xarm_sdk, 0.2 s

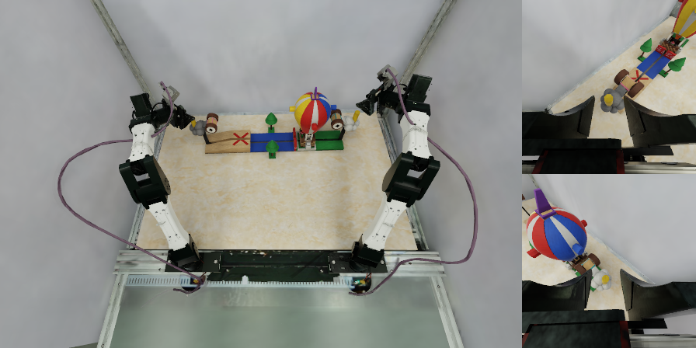R 565 -360 275, 73 62 -28, 66 -74 8, 55. L 554 351 224, 69 -65 -32, -68 -73 0, 58. Camera -156 12 972, 49 4 -87, 1 -100 -4
right.set_servo_cartesian([565.4, -359.6, 274.5, 164.1, -72.9, 56.9])
right.set_gripper_position(525)
left.set_servo_cartesian([554.0, 351.1, 224.4, -179.9, -71.6, -43.3])
left.set_gripper_position(549)

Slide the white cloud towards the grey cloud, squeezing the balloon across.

right.set_servo_cartesian([564.3, -364.5, 237.0, 180.0, -72.3, 45.3])
right.set_gripper_position(517)
left.set_servo_cartesian([552.1, 352.2, 227.3, -180.4, -72.1, -43.7])
left.set_gripper_position(543)
